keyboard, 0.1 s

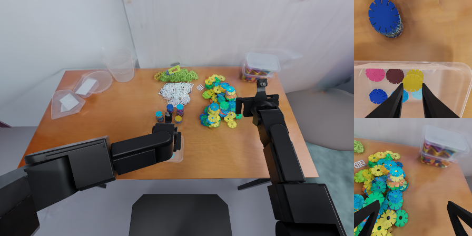R 302 511 386, 10 52 85, 99 -17 -1, 99. L -35 609 222, 0 99 11, 100 0 -5, 27. Base. Camera 641, 0 87 50, 100 0 0

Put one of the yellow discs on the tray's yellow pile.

L> f2 w1 x2
